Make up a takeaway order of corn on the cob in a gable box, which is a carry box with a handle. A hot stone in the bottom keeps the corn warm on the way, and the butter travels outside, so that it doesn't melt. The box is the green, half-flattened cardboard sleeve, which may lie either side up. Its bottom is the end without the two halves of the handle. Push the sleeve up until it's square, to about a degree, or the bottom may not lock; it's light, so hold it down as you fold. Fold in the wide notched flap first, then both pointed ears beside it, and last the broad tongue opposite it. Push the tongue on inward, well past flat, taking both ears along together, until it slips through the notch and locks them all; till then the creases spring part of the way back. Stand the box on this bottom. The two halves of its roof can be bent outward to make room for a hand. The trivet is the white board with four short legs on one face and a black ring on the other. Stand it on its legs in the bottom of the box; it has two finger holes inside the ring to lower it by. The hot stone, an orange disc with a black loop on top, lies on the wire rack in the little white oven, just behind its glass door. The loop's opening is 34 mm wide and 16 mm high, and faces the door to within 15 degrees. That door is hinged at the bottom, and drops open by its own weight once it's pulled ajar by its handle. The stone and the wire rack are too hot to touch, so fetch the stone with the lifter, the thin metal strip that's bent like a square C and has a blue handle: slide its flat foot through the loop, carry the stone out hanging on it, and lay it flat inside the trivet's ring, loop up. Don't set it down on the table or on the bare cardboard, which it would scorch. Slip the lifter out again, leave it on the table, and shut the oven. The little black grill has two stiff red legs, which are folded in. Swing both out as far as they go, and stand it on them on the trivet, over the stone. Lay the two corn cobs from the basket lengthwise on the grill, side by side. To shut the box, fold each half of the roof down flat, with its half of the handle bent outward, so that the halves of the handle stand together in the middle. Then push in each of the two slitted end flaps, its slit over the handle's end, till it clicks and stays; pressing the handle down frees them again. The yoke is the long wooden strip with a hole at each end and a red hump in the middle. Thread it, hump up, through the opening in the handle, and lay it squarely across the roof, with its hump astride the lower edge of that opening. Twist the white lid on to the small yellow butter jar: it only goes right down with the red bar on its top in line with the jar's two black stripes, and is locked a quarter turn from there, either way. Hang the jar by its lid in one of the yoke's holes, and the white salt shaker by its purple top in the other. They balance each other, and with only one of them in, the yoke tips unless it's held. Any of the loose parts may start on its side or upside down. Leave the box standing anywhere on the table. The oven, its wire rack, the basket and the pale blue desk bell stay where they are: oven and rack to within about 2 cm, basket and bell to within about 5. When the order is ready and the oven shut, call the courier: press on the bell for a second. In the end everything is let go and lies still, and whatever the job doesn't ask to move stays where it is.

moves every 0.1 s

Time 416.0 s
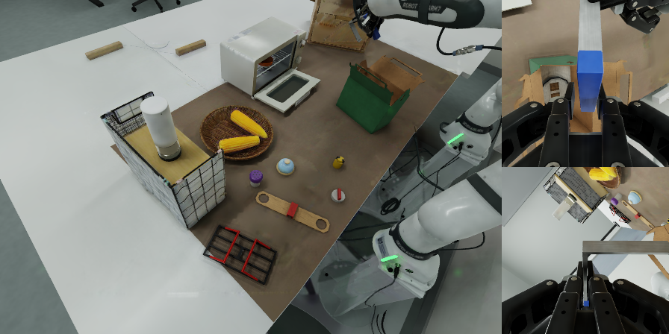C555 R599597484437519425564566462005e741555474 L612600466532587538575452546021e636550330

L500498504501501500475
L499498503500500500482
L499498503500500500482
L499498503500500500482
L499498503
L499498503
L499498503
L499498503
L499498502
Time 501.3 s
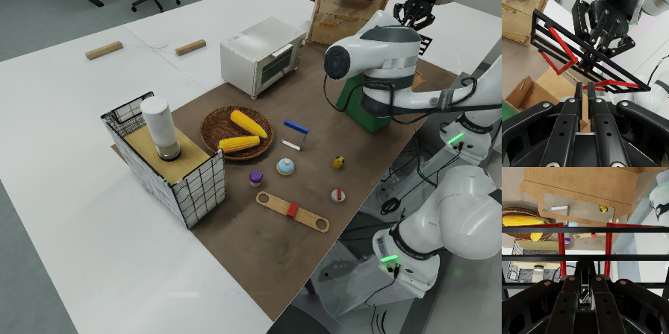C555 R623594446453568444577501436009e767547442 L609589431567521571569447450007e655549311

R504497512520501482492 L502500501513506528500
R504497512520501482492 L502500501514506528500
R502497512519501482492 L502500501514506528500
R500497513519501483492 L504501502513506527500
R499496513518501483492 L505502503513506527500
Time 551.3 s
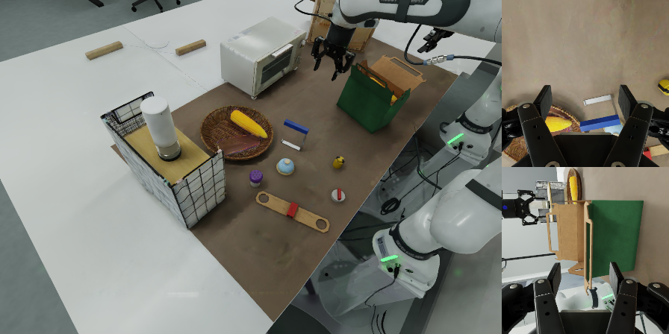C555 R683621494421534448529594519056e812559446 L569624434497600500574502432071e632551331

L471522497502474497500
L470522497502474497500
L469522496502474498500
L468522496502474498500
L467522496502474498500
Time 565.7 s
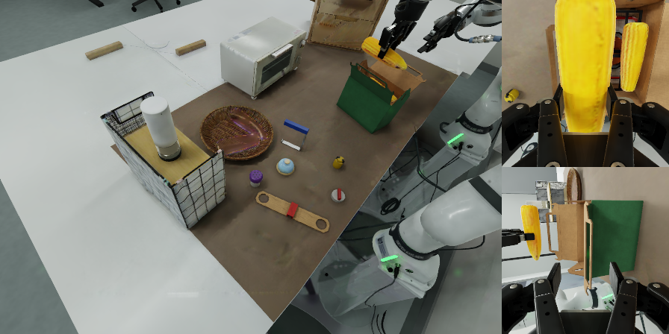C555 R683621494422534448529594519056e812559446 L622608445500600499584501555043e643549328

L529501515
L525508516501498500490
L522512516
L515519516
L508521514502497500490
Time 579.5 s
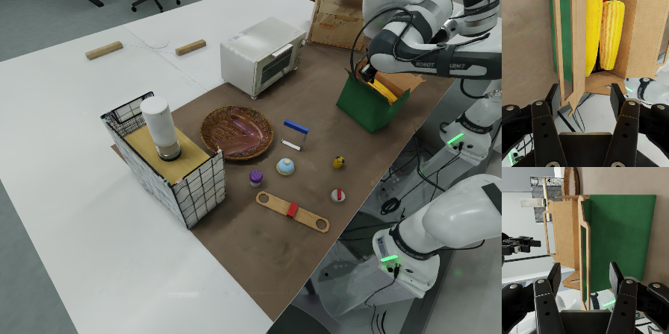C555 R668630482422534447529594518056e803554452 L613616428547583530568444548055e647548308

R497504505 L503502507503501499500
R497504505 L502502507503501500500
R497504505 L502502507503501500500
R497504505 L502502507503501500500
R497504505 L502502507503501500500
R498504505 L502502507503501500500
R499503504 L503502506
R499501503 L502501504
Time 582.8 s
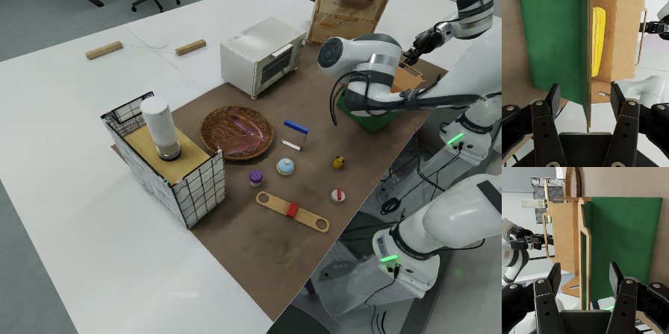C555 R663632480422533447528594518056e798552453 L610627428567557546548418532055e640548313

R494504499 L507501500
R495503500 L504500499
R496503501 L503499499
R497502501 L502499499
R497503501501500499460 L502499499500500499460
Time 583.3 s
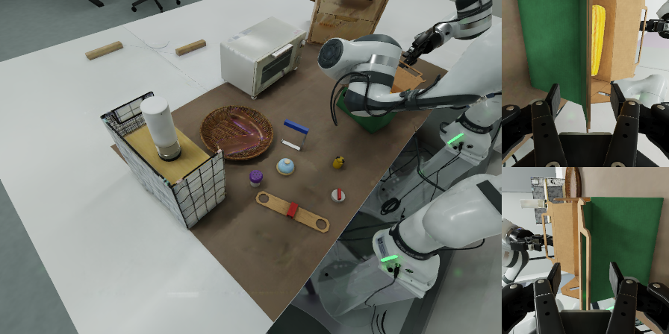C555 R662632480422533447528594518056e797552453 L611628429568557546548418532055e640548313

R497503500501500499460 L502499499500500499460
R497503500501500499460 L502499499500500499460
R497502500501500499461 L502499499500500499461
R498502500501500500476 L502499499500500499478
R498502500501500500485 L502499499500501500484
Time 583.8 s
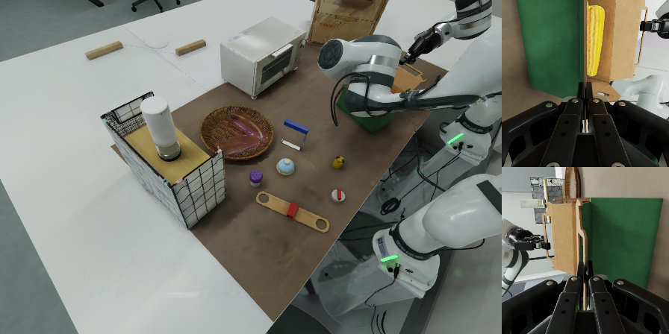C555 R662632480422533447528594518005e797551454 L611628429568557546547418532003e640548313

R498502500501500500495 L501499499
R498502500 L501499499
R498502500 L501499499
R498502500 L501499499
R498502500 L501499499
R499503500 L501499499
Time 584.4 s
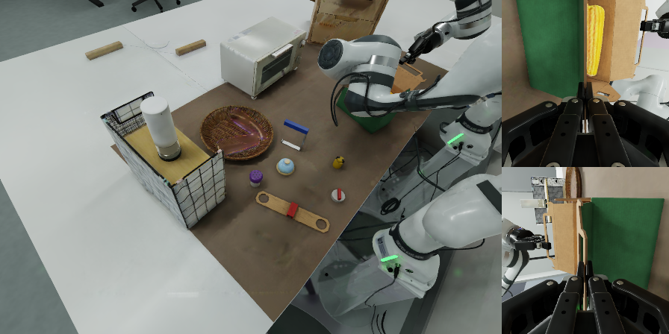C555 R662632480422533447528594518005e797551454 L611628429568557546547418531003e640548313

R499503500 L501499499
R499503500 L502499499
R499503500 L502499499
R499503500 L502499499
R500503500 L502499499
R500504500 L502499499
R500504500 L502499499
R500504500 L502499499
R500504500 L502499499
R500504500 L501499498
R500504500 L501500498
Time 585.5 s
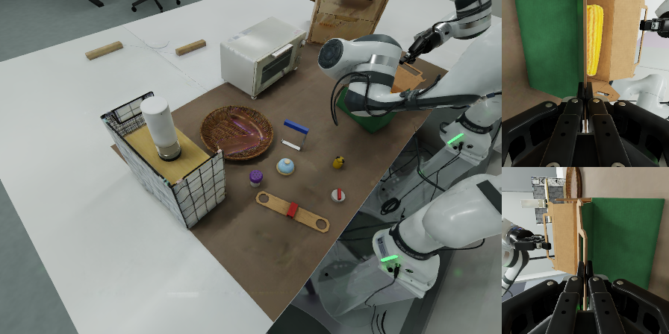C555 R661632480422533447527594518005e797551454 L611627429568557546547418531003e640548313

R500504500 L501500498
R500504500 L500500498
R500504500 L500500498
R500504500 L500501498
R500504500 L500501498
R500504500 L500501498
R500504500 L500501498
R500504500 L500501498
R500504500 L500501498
R494492496503501496496 L505496501498500502496
R488480492505501492496 L510490505496500504496
R483475488506501489496 L516487508495500505496
R482476486507500487496 L520486511494499506496
R483481486508500487496 L521489513493498507496
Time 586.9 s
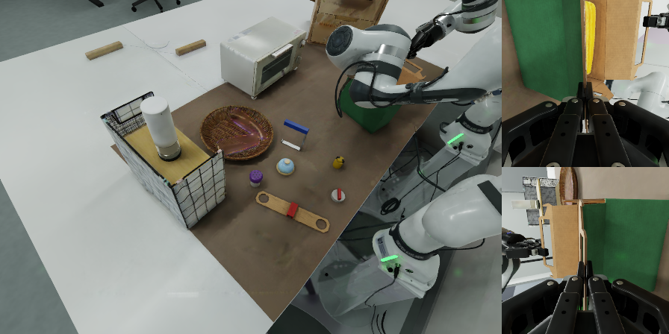C555 R655626477424542450535591524004e797552452 L616623431567560543551420531003e642548312

R484485487507500487497 L521492512493497508496
R483490487507501487497 L520495512493497508496
R482494486507501487497 L520497512493497508496
R481497487507501487497 L518500513494496508496
R479499488507500487497 L518502513494496508496
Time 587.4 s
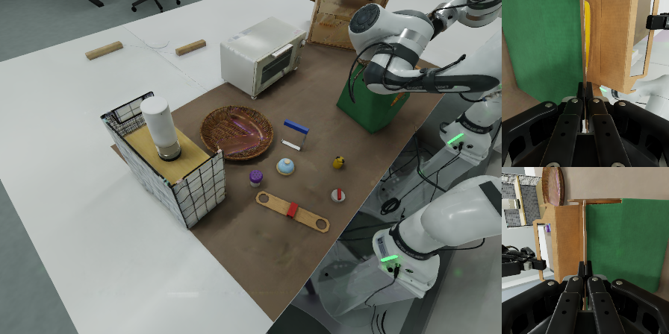C555 R648623470431556454546583532003e794550450 L625622436562569539559427536003e644548311

R479503489507500486497 L516505514494496508496
R479505489507501486497 L515506514494496507496
R479508490507501486497 L514509513494496507496
R480511491507501487497 L513511513495496507496
R482513493507502487497 L512514514495496507496
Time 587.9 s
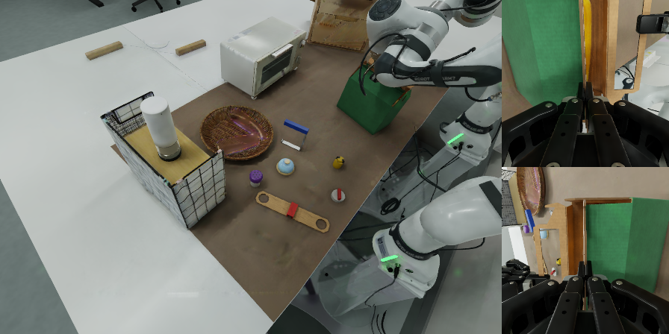C555 R641626465440569460557572540003e786548449 L631626440555576534565435540003e646548312

R483515495507502487497 L511516514495496507496
R489510499505502490497 L507512512496496505496
R491510501505502491497 L505513511497496504496
R493509502504503491497 L503512510497496504496
R493508502505503491497 L503513509497496504496
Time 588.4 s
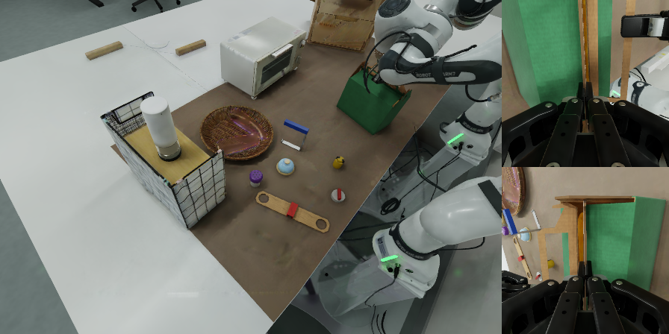C555 R637631462448578464563563545003e779547449 L634630442550581531569441543004e646548314

R495506503504503493497 L502510509498496504496
R496506504503503494497 L501510508498496503496
R496506504503503494497 L501509508498496503496
R496506504503503494497 L501510507498496503496
R497509504504503493497 L501511507498496503496
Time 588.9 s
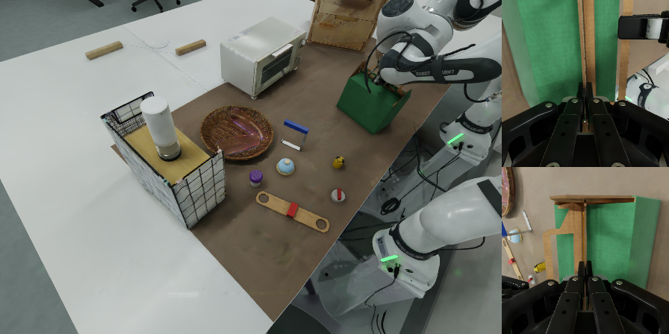C555 R636633461452581467566558547003e776547448 L635633442547583529571445544003e646548315

R497511505504503493497 L500511507498496503496
R498510505503503494497 L500509507499496503496
R500508506502503495497 L500507506499496502496
R500508507501502496497 L499506506499495501496
R501508507501502496497 L499505506499495501496
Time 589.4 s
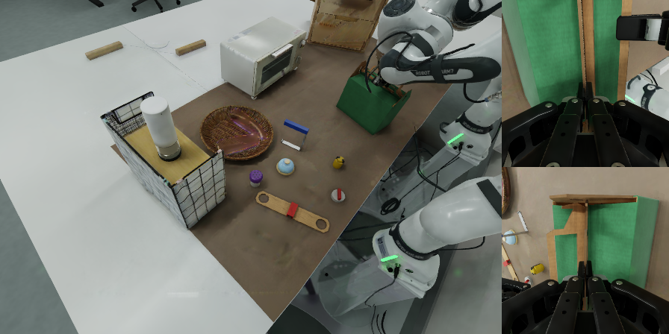C555 R635634461453583469568556548003e774547448 L635635443546584528572446544003e646548315

R501508507501502496497 L499505506499495501496
R501508507501502496497 L499505506499496501496
R501508507501502496497 L499505506499496501496
R501508507501502496497 L499505506499496501496
R501508507501502496497 L499505506499496501496
R501508507501502496497 L499505506499496501496
R501508507501502496497 L499505506500496501496
R501508507501502496497 L499505506500496501496
R501508507501502496497 L499505506500496501496
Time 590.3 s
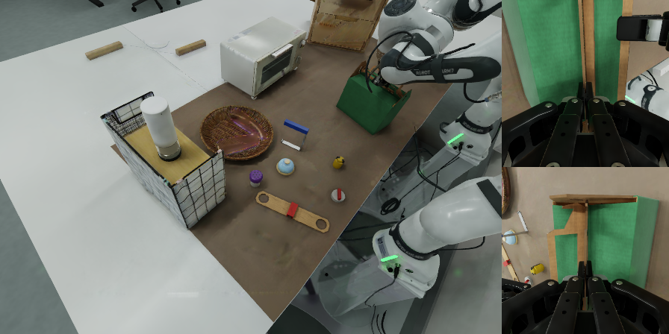C555 R635634461453583469568556548003e774547448 L636635443545585528572447545004e646548316

R501508507501502496533 L499505506500496501532
R501508507501502496533 L499505506500496501532
R501508507501502496533 L499505506500496501532
R501505507501503496520 L498504504500497500520
R502501507501503497508 L496502503500496500507
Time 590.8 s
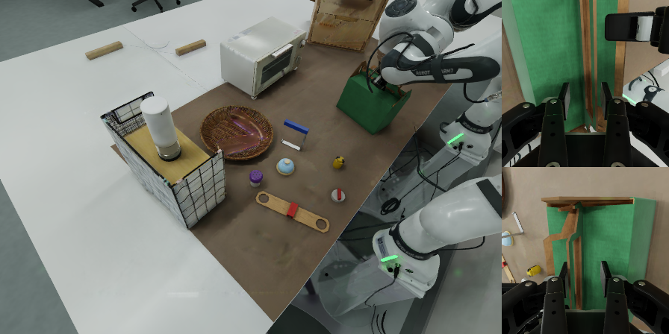C555 R635636462455584469569554547037e772547449 L637636443545585528572447545035e646548316

R502498505 L494500503500496500500
R503498503 L494500503500496500500
R504498503 L494500503500496500500
R504498503 L494500503500496500500
R504498503 L494500503500496500500
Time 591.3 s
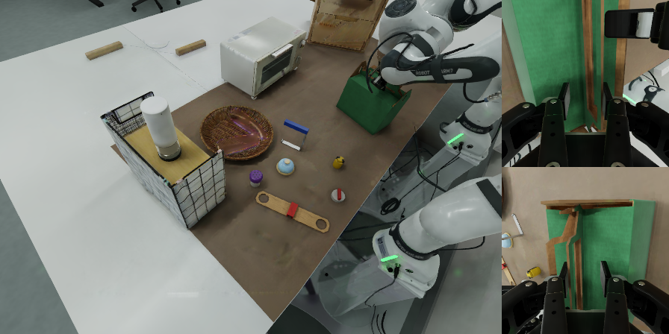C555 R634636462455584470570554547036e772547448 L637636443545585528572447545035e646548316

R504498503 L494500503500496500500
R504498502 L495500502500497500500
R504498501 L496500501
R504498500 L497500501
R511480507 L490481492
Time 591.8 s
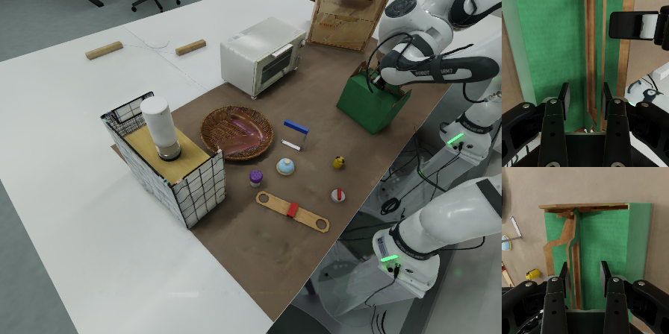C555 R635636463456585471571553546036e772547448 L636636444544585529571447547035e646548316

R518462513 L483463484
R506461521500499500500 L494460474500499501500
R492467525500498500500 L509464465
R479480525 L523473461499499502500
R467492525500498498500 L533484458
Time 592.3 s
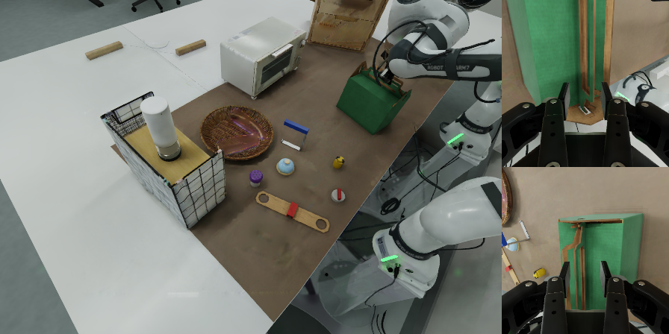C555 R635623471455585472571553547036e774547448 L636626438543585530570447548035e650549308

R459499526500497497500 L538491456498499502500
R456502526500497497500 L538495457498499502500
R465503520500497497500 L528497466
R471510516500498498500 L522504471
R477515512 L518509476500499501500
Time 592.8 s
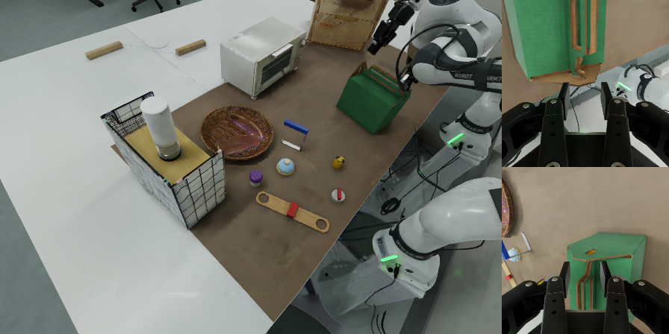C555 R624624478458586472572550549036e761547453 L647625428541587528571450550035e656551296

R481517510 L517513479
R485514508 L515511485
R488514506500497501464 L511510490501498499464
R490513505500497501464 L508508494502498499464
R492512503500498502465 L506508496502499499464
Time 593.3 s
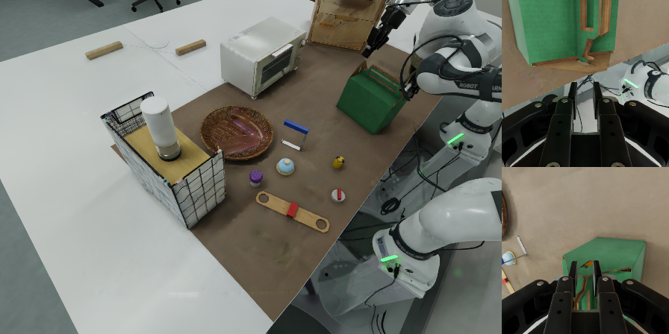C555 R621629480460587472573549549012e756548455 L650630424540588527572452551010e658552292

R493512503500498502481 L506508498502499499481
R493512502500498503500 L506507498
R493512501500498503500 L506507499502500498500
R494512501500498503500 L506507499503500498500
R494510500500499503500 L506504500503500498500
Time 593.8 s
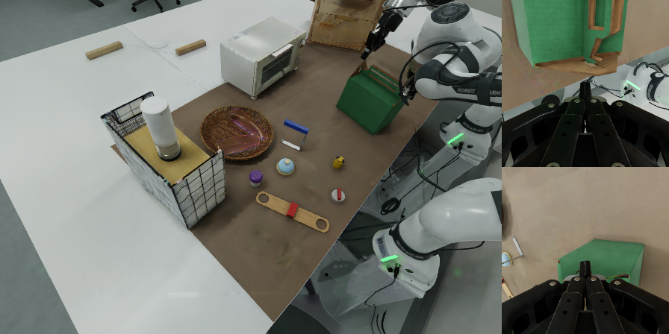C555 R621631481461588472573548549000e755548455 L650633423539588527571452552000e658552292

R495507500500499503500 L506502500503501499500
R495506499500499503500 L506500500503501499500
R496505498499499503500 L505499500503501499500
R496505498499499503500 L505498500503501499500
R496505498499499503500 L505498500503501498500
R496505498499499503500 L505498500503501498500
